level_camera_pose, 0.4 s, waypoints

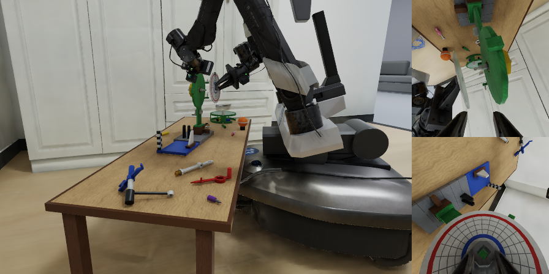R 56 72 1150, -82 52 -25, -29 -75 -60, 22. L -16 10 1060, 19 30 93, -94 -21 26, 30. Camera 600, 0 25 97, 100 0 0
R514518538418552475471425440022 L496503515519530593406479526030

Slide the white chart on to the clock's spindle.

R509520534417551475476428435000
